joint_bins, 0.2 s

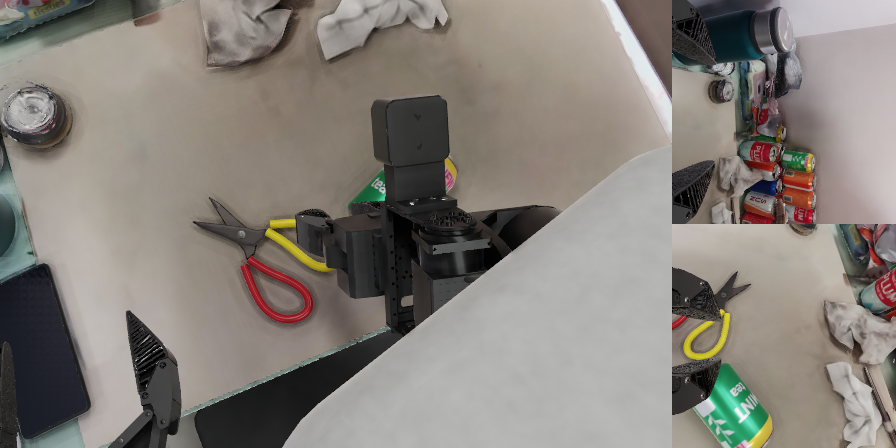R joints 4 -22 45 -132 -80 26 -83, 286 -4 106, 46 14 -88, -19 -95 -25, 37. L joints 73 6 7 -149 9 -2 -6, 267 227 238, 95 -14 -28, -14 -99 2, 92. Camera 157 49 884, 15 -6 -99, -38 -92 0

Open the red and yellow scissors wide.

108 124 145 141 129 158 139 33 128 128 128 128 128 128 128 255
